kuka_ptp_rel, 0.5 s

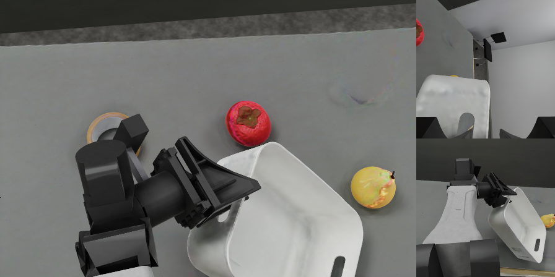R joints -16 73 57 -20 64 -45, 219 -235 256, 10 -96 -26, -18 -28 94, 38. Camera -12 -54 968, 41 -22 -89, -48 -88 0

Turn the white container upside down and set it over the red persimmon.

PTP_REL {A1 0.08, A2 0.07, A3 -0.13, A4 0.34, A5 0.20, A6 -0.07}
GRIP(38.2)
